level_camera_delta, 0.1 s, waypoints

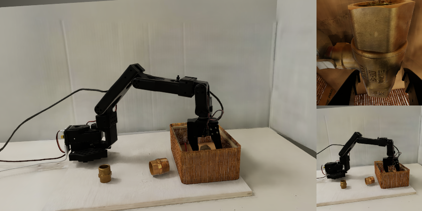R 94 247 539, -1 100 -4, 99 0 -12, 36. Camera 272, -1 22 98, 100 6 0

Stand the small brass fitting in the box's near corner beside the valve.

R500440500496500488499
